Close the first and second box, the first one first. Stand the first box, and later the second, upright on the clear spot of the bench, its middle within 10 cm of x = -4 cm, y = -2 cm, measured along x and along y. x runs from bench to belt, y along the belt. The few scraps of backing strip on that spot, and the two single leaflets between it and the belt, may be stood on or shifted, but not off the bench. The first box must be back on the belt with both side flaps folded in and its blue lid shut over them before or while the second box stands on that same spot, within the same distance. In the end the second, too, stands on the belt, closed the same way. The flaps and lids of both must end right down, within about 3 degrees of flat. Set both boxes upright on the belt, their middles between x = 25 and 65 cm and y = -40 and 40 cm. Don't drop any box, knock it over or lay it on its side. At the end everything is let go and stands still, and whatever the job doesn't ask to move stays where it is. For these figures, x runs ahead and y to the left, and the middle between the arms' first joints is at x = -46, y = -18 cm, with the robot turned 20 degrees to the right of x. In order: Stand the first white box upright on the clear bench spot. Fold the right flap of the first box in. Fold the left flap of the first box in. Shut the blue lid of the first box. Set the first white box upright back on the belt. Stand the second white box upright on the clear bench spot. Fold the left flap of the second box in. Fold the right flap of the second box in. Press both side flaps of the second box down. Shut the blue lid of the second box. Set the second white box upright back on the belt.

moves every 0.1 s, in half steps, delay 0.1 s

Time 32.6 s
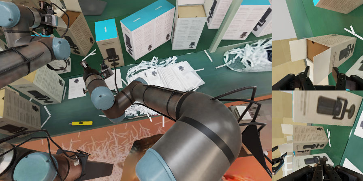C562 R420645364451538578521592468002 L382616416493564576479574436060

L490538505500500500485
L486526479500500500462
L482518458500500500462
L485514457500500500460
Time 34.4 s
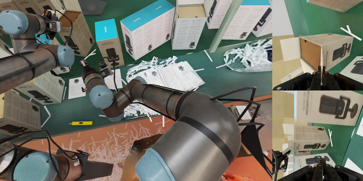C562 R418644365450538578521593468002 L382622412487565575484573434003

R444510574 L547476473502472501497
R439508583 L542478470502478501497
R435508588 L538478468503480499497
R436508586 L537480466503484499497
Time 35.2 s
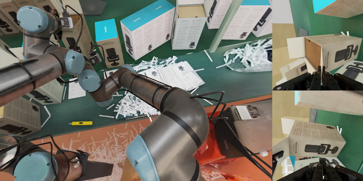C562 R404644383450538578521593468002 L392617404473564572496574432003

R486510523 L516492478
R494510513 L508494488
R497510508 L506496496
R499510504 L503496499
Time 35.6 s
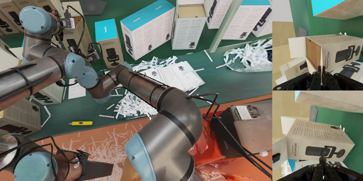C562 R402644386450538578521593468002 L394617401471565571498573432003

R501510503 L503496499
R502508501
R502508501
R502506501
R502506501
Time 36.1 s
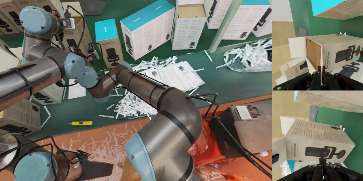C562 R402644387450538578521592468002 L394616401471565571498573432003

R502506501
R502506501
R500506500
R501506498
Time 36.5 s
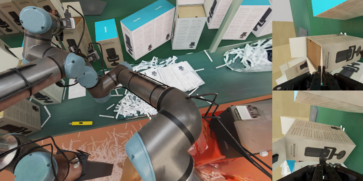C562 R402645387450538578521592468002 L394616401471564571498573432003

R501504498
hold
hold
hold
hold
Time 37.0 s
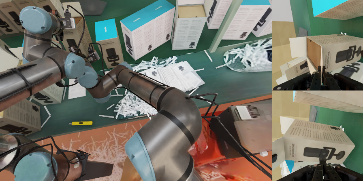C562 R402645387451538578521592468002 L394616401471564571498574432003

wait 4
R492498518
R486498535
R475498563 L501498496
R468504584 L504498495
R475504576 L508492490500498500497
R483504558 L511488485500496500497
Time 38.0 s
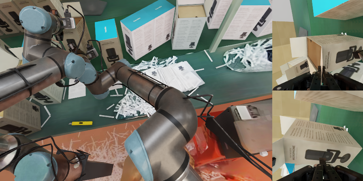C562 R399645393450538578521592468002 L394616401471564571498574432003

R508504520 L527474469498490499497
R530504487 L542462457496486501497
R554504457 L563462439494482500497
R575500434 L580464425492478499497
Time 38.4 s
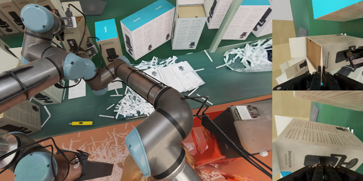C562 R399646396450538578521592468002 L397614398469565569501573432003

R595496409 L599476400488476498497
R613498390 L615484382485474499497
R609498368 L609490361484478499497
R600498350 L598492345481480500497
